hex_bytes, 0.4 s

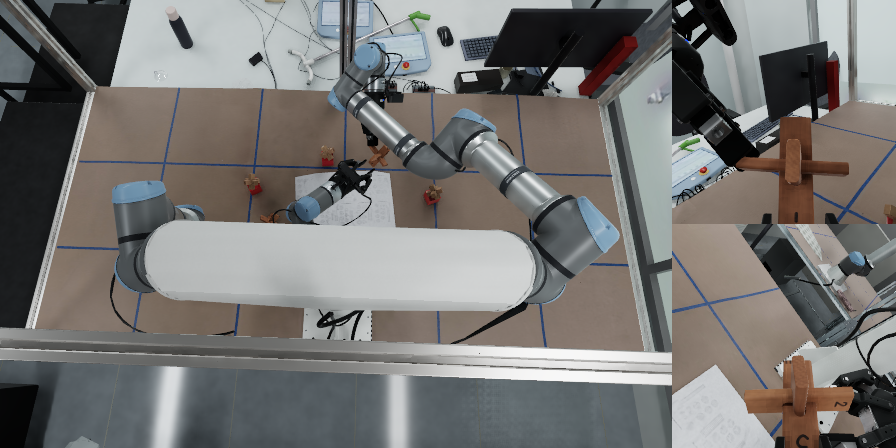R 123 1287 715, -1 56 -83, -59 -67 -45, 27. L 105 1320 636, 68 34 65, 65 14 -75, 41. Camera 1635, -1 95 30, 100 1 0

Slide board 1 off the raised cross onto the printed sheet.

800800800800800800FFD7FF80685B800800800881
